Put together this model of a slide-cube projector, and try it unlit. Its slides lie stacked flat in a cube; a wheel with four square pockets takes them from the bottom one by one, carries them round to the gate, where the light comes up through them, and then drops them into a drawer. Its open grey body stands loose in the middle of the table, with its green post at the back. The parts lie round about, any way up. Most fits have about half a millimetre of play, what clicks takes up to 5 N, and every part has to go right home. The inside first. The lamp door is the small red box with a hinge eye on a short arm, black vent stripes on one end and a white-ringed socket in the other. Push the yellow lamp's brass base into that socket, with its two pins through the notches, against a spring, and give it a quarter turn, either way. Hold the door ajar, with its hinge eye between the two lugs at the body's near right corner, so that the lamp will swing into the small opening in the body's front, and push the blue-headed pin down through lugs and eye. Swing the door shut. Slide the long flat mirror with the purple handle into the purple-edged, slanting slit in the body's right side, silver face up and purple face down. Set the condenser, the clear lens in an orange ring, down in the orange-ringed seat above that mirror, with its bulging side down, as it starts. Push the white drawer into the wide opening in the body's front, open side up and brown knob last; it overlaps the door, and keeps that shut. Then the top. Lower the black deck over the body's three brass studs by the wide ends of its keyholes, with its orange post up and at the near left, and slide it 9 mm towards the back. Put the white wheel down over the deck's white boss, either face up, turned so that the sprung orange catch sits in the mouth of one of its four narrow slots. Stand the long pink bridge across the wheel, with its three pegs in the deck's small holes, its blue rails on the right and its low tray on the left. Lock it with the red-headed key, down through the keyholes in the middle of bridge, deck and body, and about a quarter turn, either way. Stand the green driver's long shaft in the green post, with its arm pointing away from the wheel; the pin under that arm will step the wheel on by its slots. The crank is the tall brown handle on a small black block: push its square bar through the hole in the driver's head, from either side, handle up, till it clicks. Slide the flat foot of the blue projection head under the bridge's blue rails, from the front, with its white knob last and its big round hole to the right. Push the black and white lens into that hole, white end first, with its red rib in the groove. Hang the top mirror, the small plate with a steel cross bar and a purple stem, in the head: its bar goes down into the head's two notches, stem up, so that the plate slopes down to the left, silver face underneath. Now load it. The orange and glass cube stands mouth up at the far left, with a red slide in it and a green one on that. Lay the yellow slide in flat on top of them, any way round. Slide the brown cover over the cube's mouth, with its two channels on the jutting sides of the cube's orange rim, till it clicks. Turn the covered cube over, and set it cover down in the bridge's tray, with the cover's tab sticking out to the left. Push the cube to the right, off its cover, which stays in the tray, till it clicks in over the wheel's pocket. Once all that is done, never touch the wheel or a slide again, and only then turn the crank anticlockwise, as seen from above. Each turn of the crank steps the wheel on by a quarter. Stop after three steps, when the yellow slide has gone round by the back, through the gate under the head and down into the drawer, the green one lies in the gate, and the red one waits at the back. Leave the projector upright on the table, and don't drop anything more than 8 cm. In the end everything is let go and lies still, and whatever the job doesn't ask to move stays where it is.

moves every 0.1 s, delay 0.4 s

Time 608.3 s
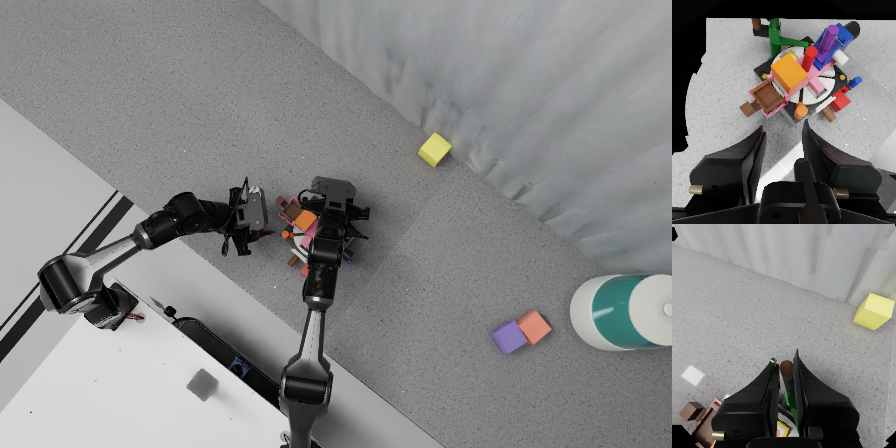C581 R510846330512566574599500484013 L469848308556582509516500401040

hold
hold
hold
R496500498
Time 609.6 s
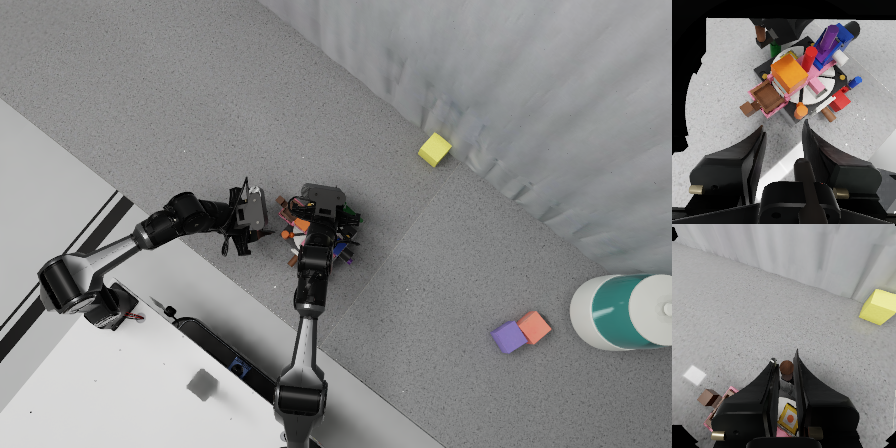C581 R504846325512565575599501484013 L469848308556582509516500401040

R513500484
R517500486
R518500489
R519500491
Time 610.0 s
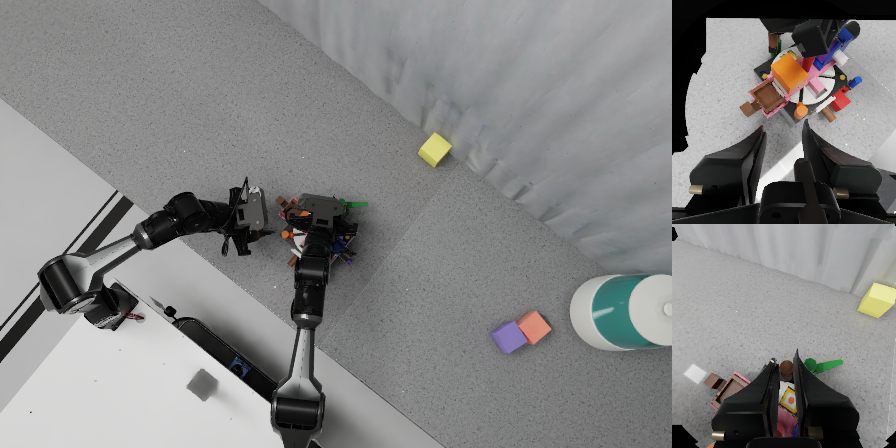C581 R503846320512565575599500485013 L469848308556582509516500401040

R515500494
R514500496
R514500497
R513500497
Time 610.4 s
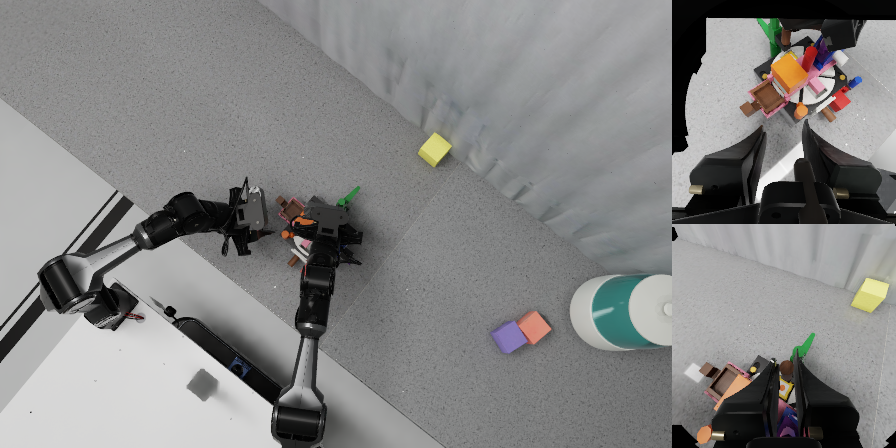C581 R506846316511565575599501484013 L469848308556582509516500401040

R513500498
R513500499
R513499500
R514500501
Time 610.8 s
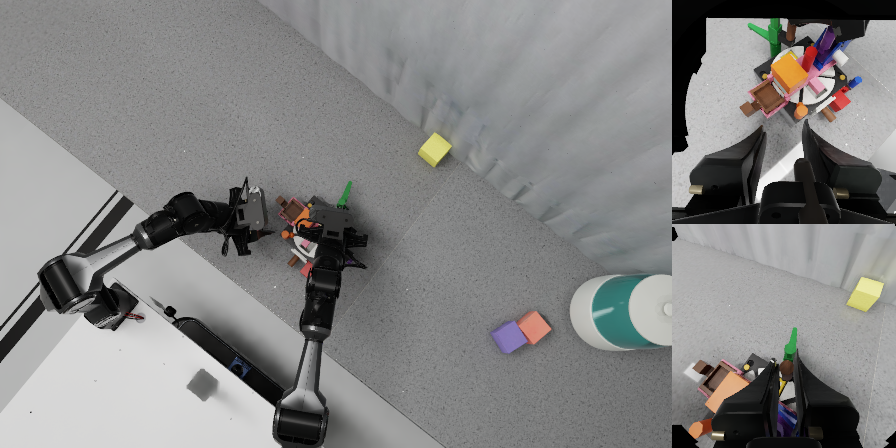C581 R509846315511565575599501485013 L469848308556582509516500401040

R512499502
R510499502
R508499501
R507500501
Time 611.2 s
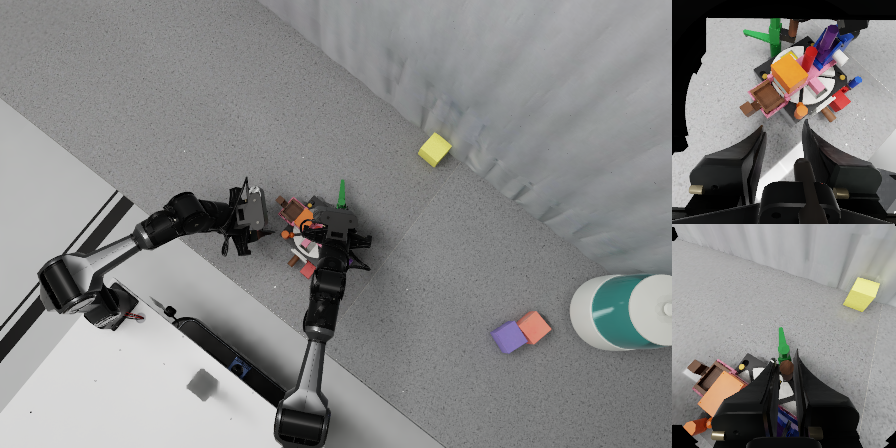C581 R510846315511565575599501485013 L469848308556582509516500401040

R507500501
R507500501
R505500501
R503500500
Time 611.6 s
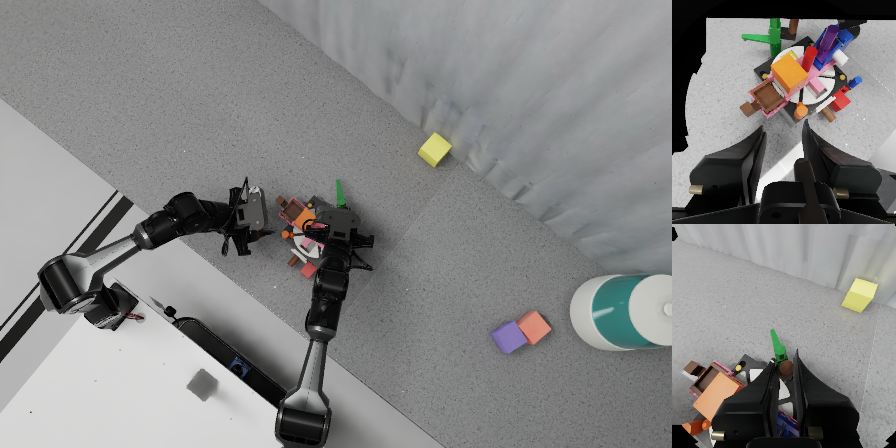C581 R511846315511565575599500485013 L469848308556582509516500401040

hold
hold
hold
R504500502
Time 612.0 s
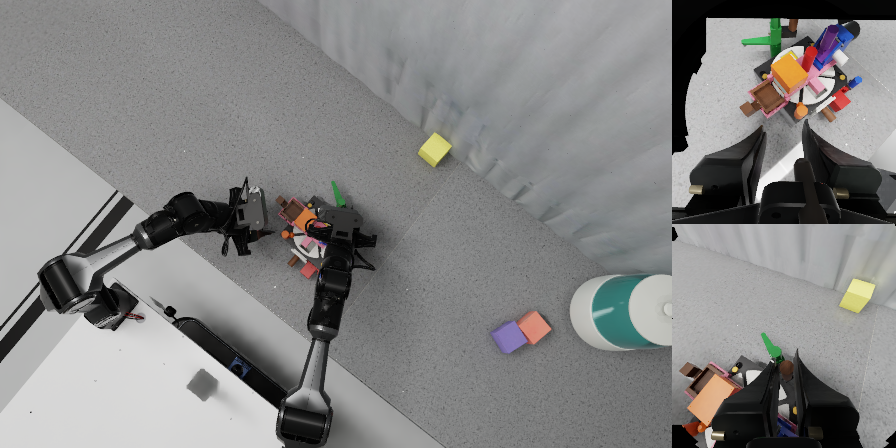C581 R513846315512565575599500484013 L469848308556582509516500401040

R507500505
R510499508
R509499510
R507499512
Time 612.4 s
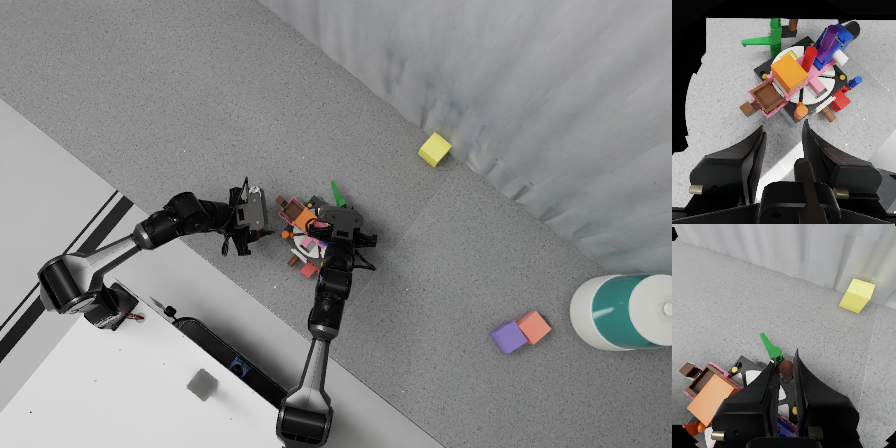C581 R513846315512565575599500484013 L469848308556582509516500401040

R505499512
R502499512
R501499511
R498499510
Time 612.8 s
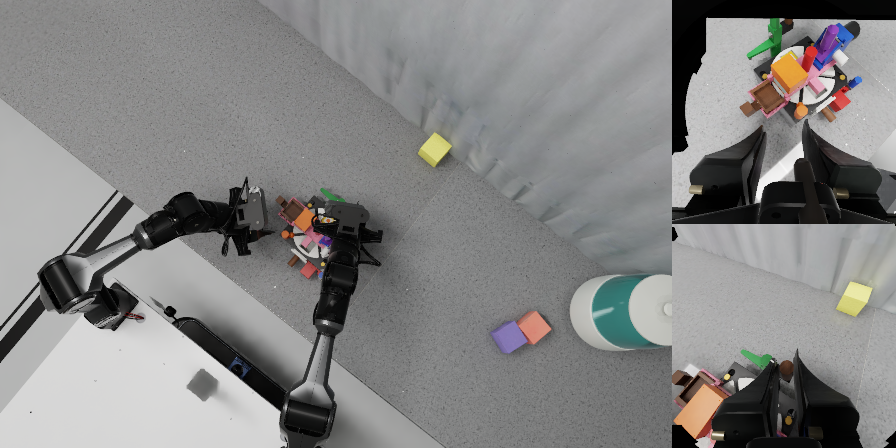C581 R517846319512565575599500484013 L469848308556582509516500401040

R496500509
R494499509
R493499509
R491499509
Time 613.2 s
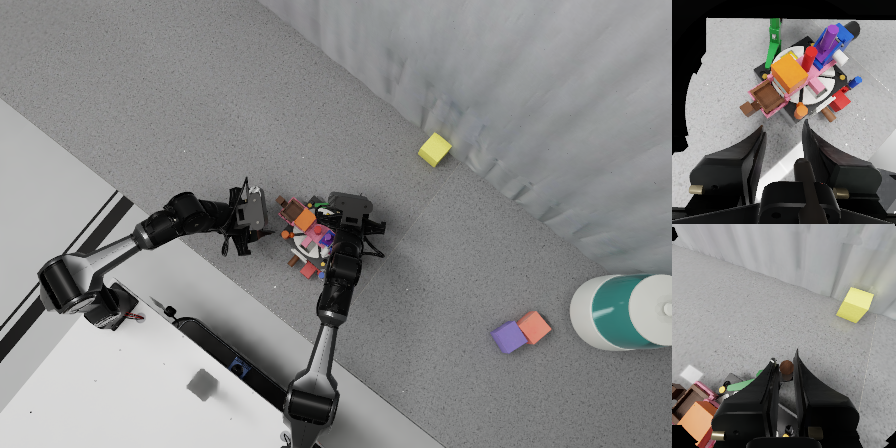C581 R518846323512565575599500484013 L469848308556582509516500401040

R490499510
R488499509
R487499508
R486499507
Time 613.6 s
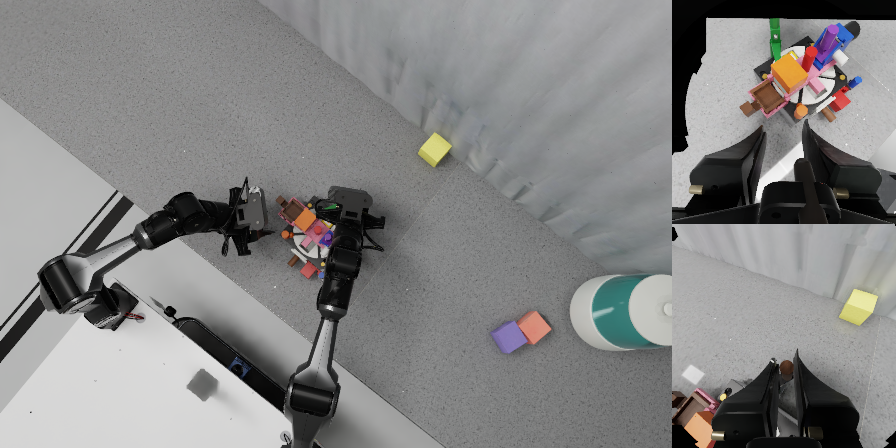C581 R517846326511566575599501484013 L469848308556582509516500401040

R486499507
R487499506
R486499505
R485499505
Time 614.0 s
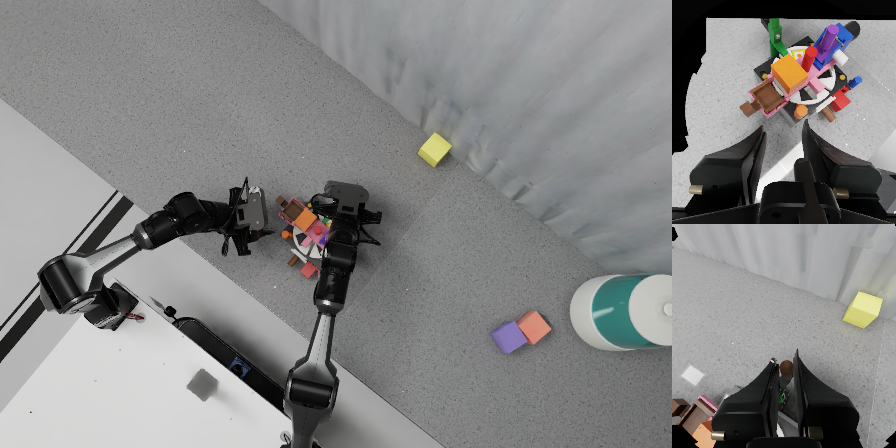C581 R515846328512566574599501484013 L469848308556582509516500401040

R487499504
R487499503
R488499502
R487499500
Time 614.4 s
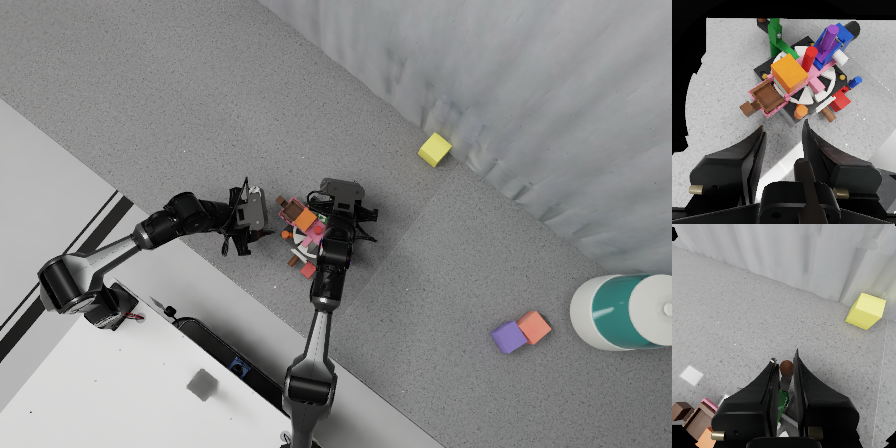C581 R513846329513566574599500483013 L469848308556582509516500401040

R486499499
R488500499
R492500499
R495499499
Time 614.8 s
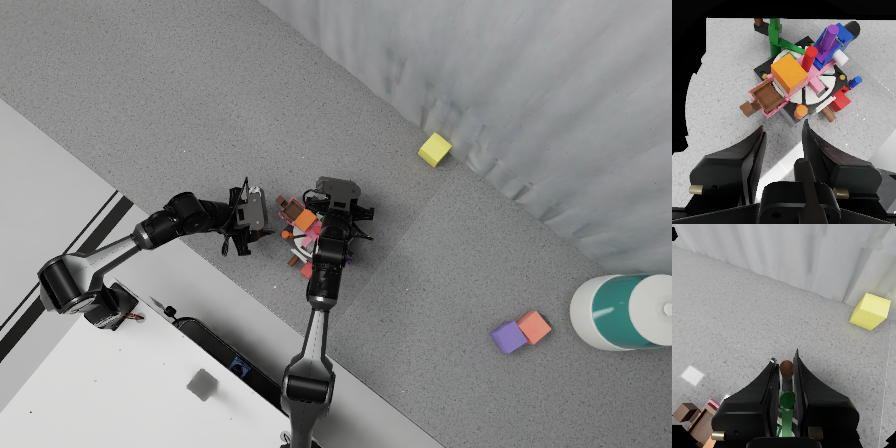C581 R511846330512566574599500483013 L469848308556582509516500401040

R495499499
R495499499
R495500499
R496500499
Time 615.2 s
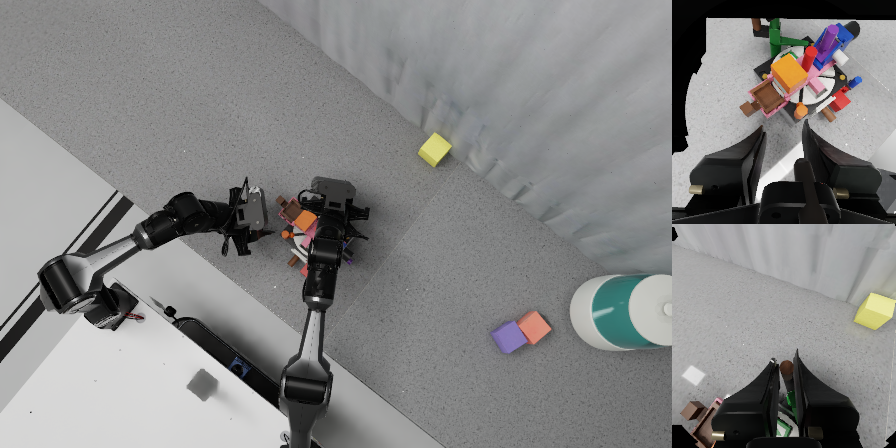C581 R509846330512566574599500484013 L469848308556582509516500401040

R497500499
hold
hold
hold
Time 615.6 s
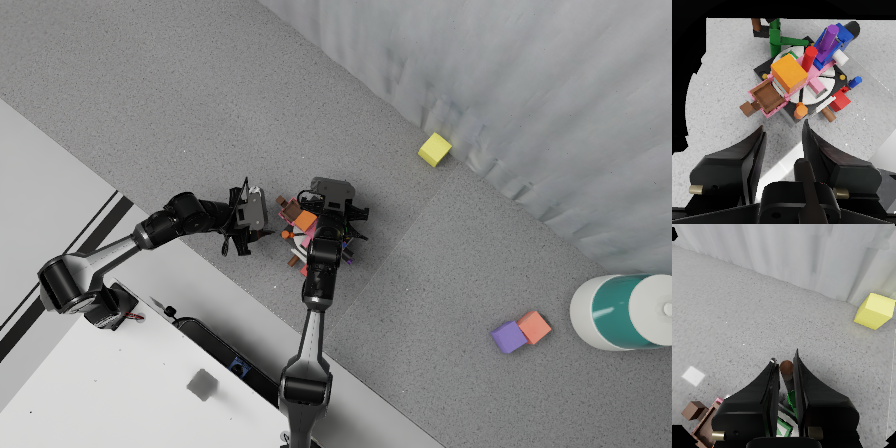C581 R509846329512565575599500484013 L469848308556582509516500401040

hold
R497500498
R494500496
R492500492
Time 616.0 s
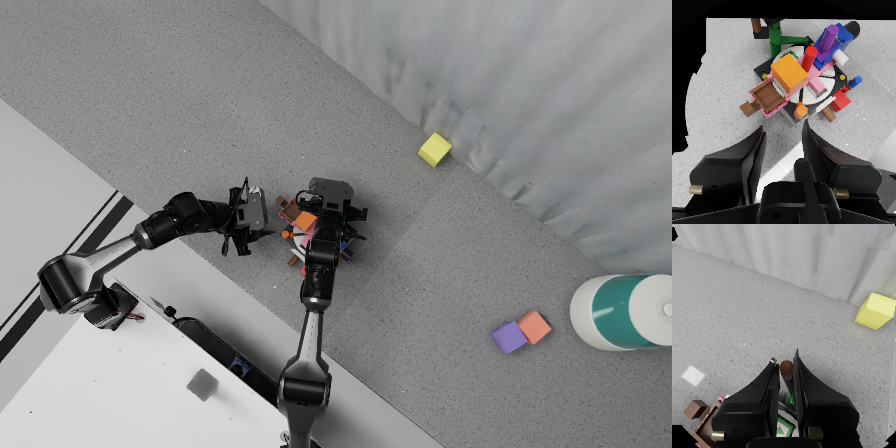C581 R508846329512565575599500484013 L469848308556582509516500401040

R491500490
R492500488
R494500487
R498500485
R501500484
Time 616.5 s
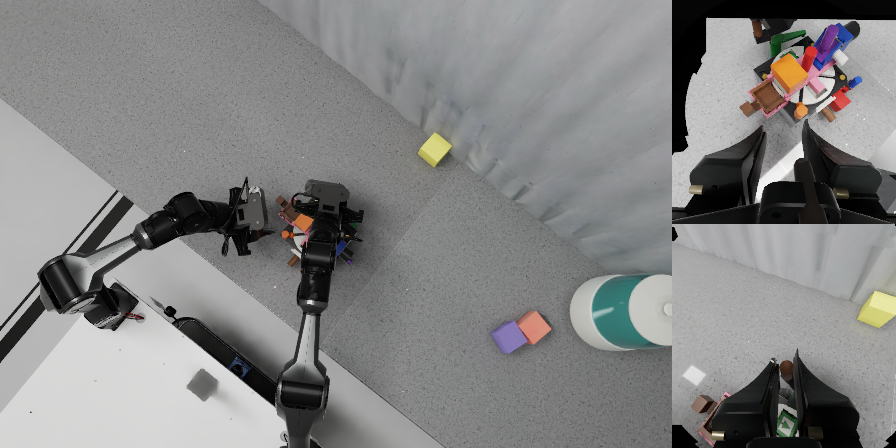C581 R505846327512565575599500485013 L469848308556582509516500401040

R505500484
R509500485
R513500486
R516500488
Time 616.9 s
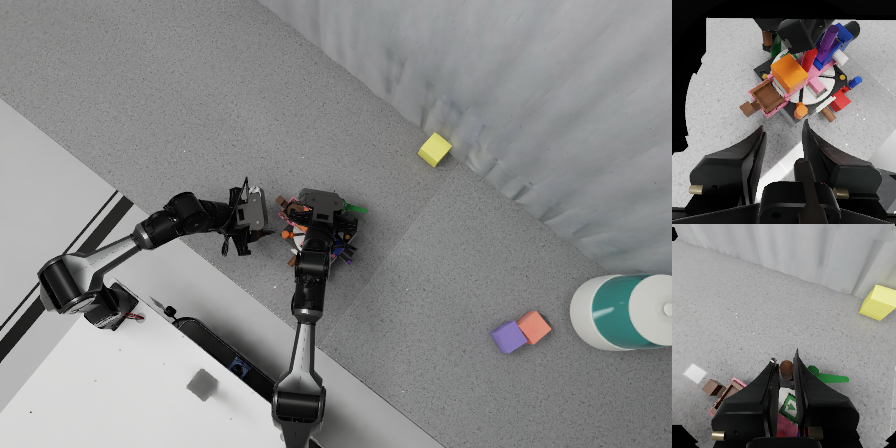C581 R503846322511566575599500485013 L469848308556582509516500401040

R517500491
R516500493
R512500496
R512500498
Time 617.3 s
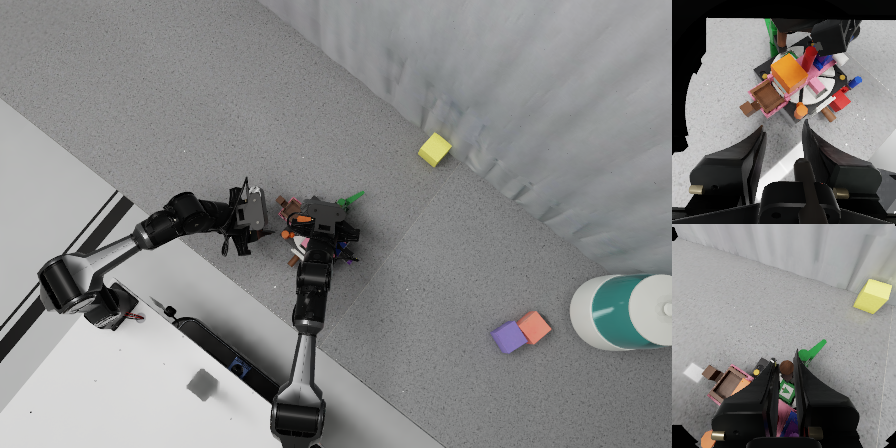C581 R505846317512566575599500484013 L469848308556582509516500401040

R511500499
R510500499
R510500500
R511500500
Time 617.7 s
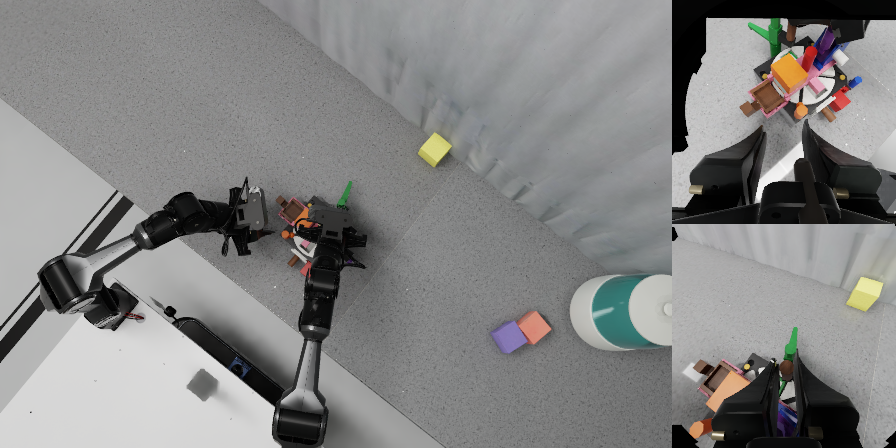C581 R508846315512566575599500484013 L469848308556582509516500401040

R512499501
R513499502
R510500502
R508499503
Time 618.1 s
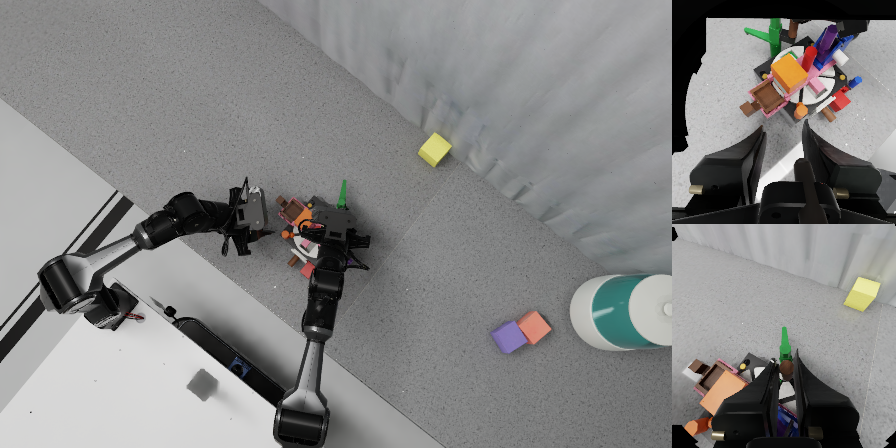C581 R510846315512565575599500484013 L469848308556582509516500401040

R507500503
R507500502
R506499502
R506500502
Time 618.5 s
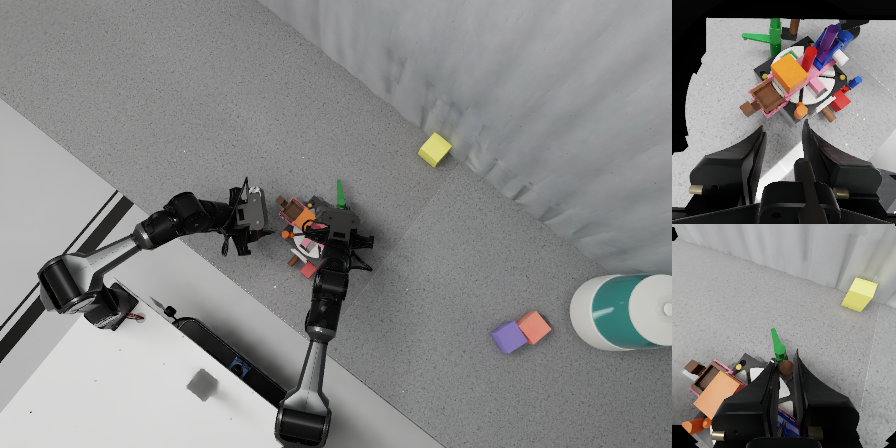C581 R511846315512565575599500485013 L469848308556582509516500401040

R504500502
R502500501
hold
hold
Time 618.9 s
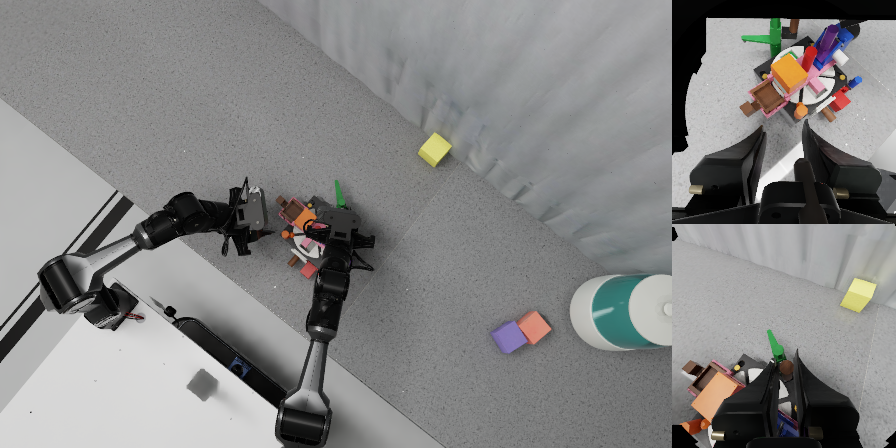C581 R512846315512565575599500484013 L469848308556582509516500401040

hold
R504500503
R508500506
R510499509
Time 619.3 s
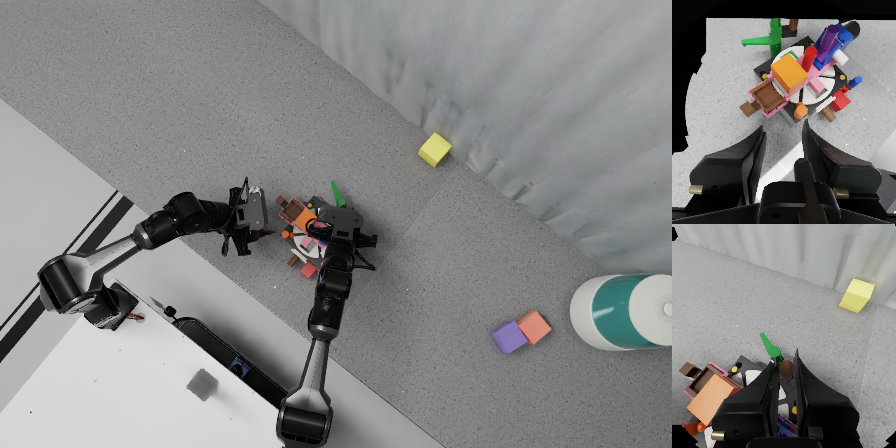C581 R513846315512565575599500484013 L469848308556582509516500401040

R510499511
R507499512
R505499512
R502499512
R500499511
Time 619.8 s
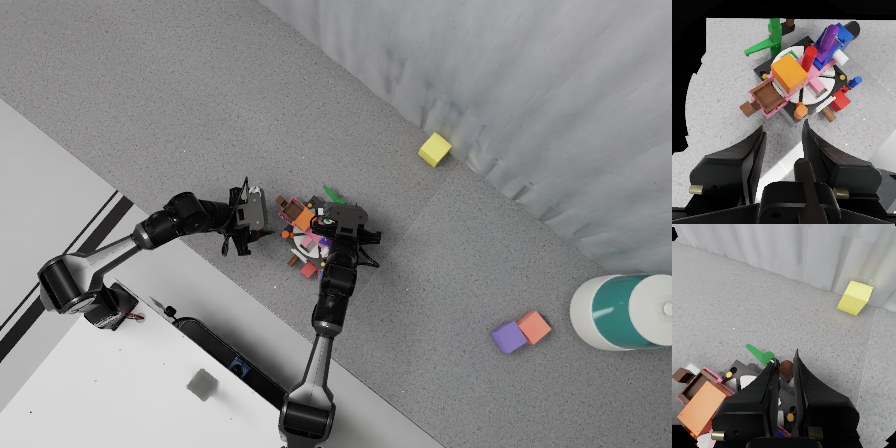C581 R516846318512565575599500484013 L469848308556582509516500401040

R497499510
R495499510
R493499510
R492499509
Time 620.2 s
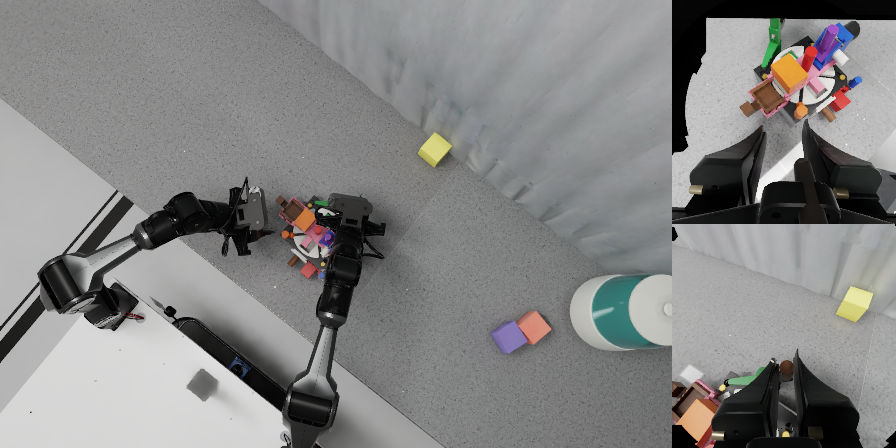C581 R518846322512565575599500484013 L469848308556582509516500401040

R490499510
R489499510
R488499509
R487499508
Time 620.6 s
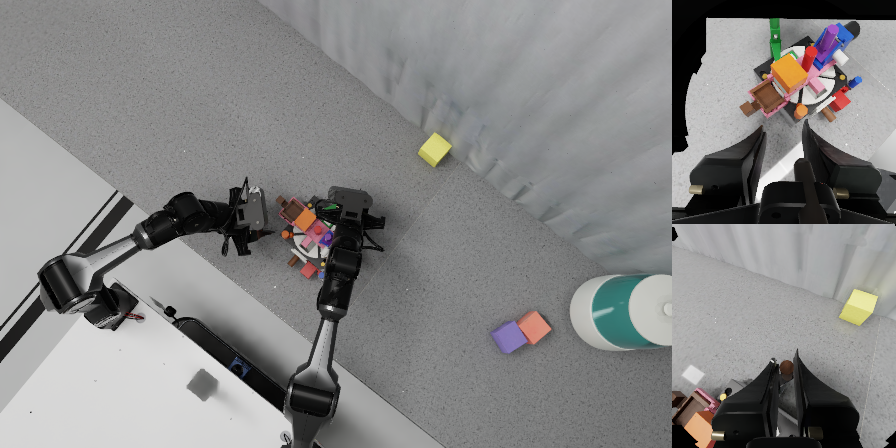C581 R517846325511566574599501484013 L469848308556582509516500401040

R486499507
R484499507
R484499505
R484499504
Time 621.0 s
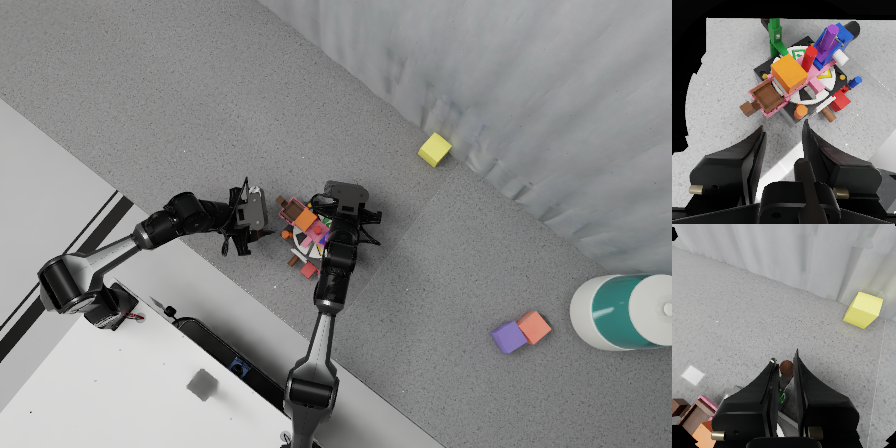C581 R515846328512566574599501484013 L469848308556582509516500401040

R485499502
R485499500
R486500498
R486500496
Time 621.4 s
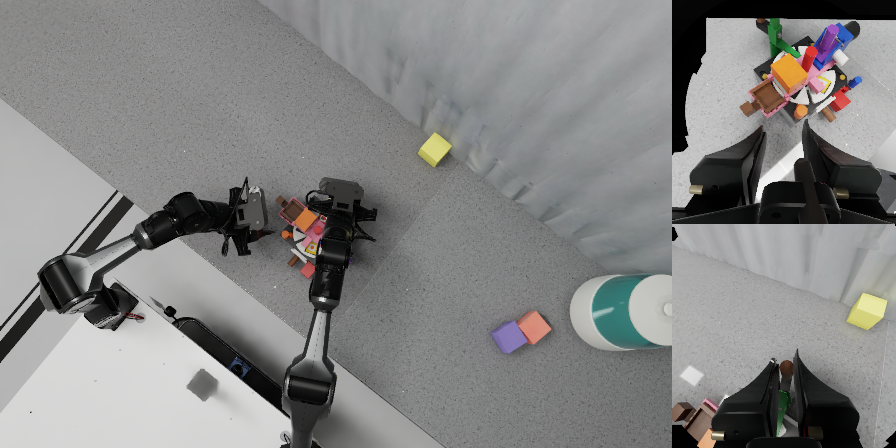C581 R513846329513566574599500483013 L469848308556582509516500401040

R489500495
R492500495
R495500496
R497500497
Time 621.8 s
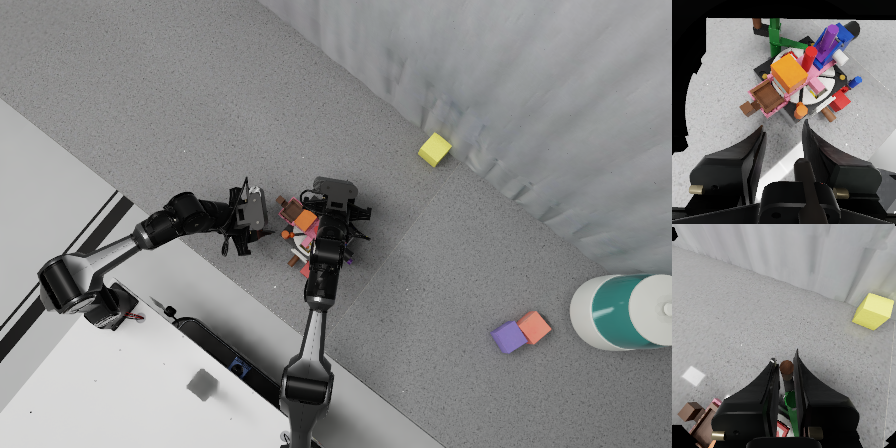C581 R509846329512565575599501484013 L469848308556582509516500401040

R497500498
R497500498
R497500497
R498500498
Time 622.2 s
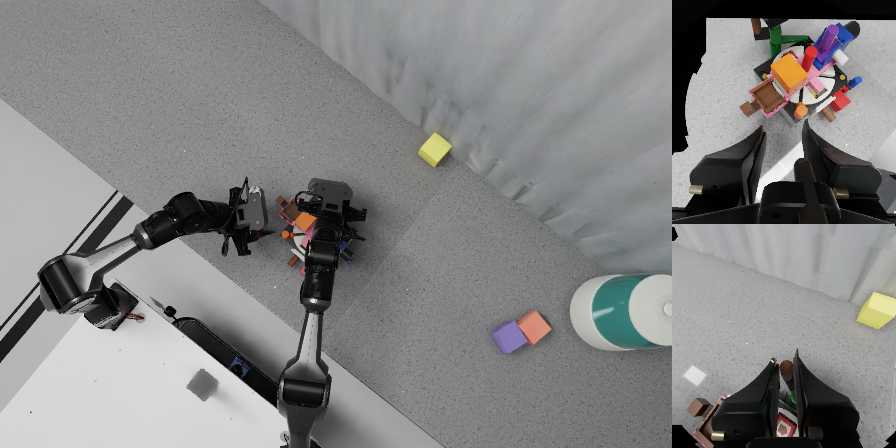C581 R508846329511565575599501484013 L469848308556582509516500401040

R499500498
hold
hold
hold
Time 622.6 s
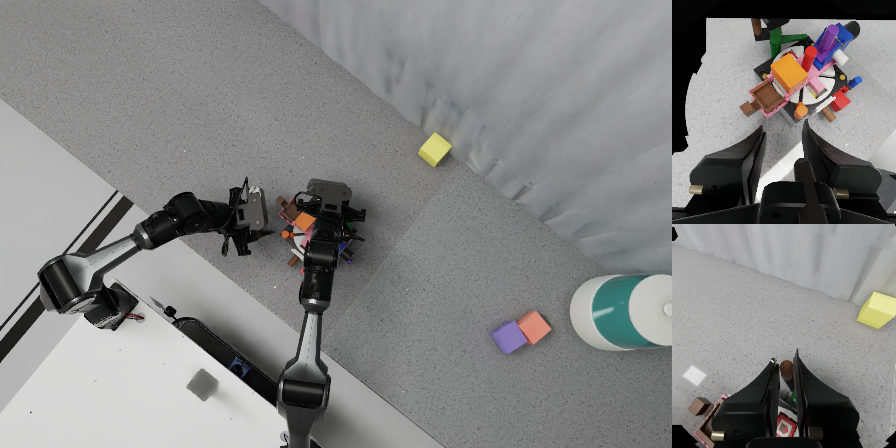C581 R507846329511565575599501484013 L469848308556582509516500401040

hold
R500499500500500500526
R500499500500500500526
R500498500500500500520
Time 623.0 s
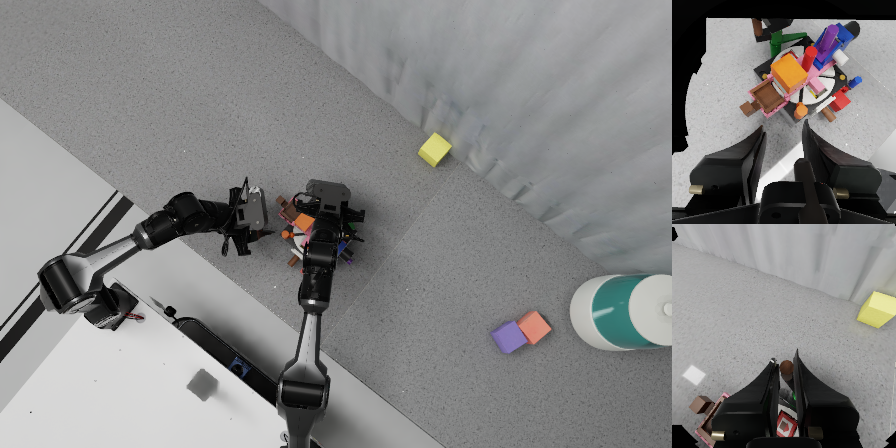C581 R507846328512565575599500484013 L469848308556582509516500401040

hold
hold
R500498501
R500498501
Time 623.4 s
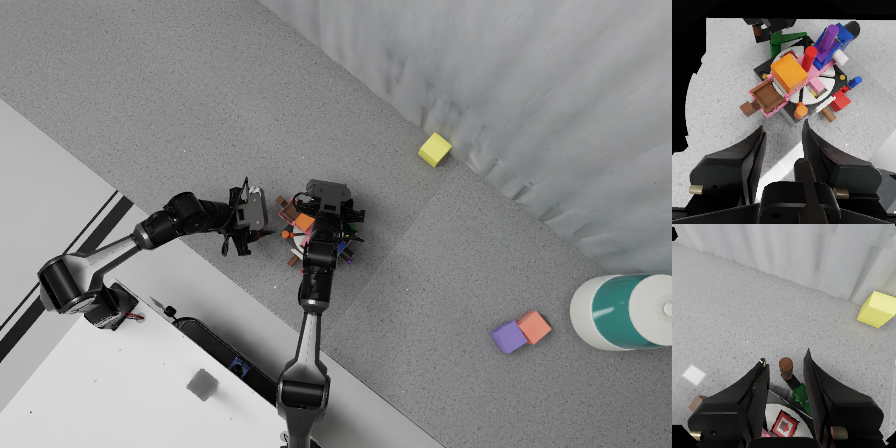C581 R507846328512565575599500484038 L469848308556582509516500401040

R500498501
R500498501
hold
hold
hold
